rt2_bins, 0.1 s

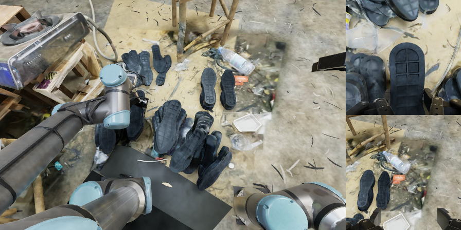R 373 -373 438, 53 0 -85, 0 -100 0, 88. L 411 236 91, 16 3 -99, -10 -99 -4, 56. Camera 77 11 762, 40 6 -91, 7 -100 -3

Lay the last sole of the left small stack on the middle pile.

0 128 128 128 128 128 128 0 128 128 128 128 128 128 137
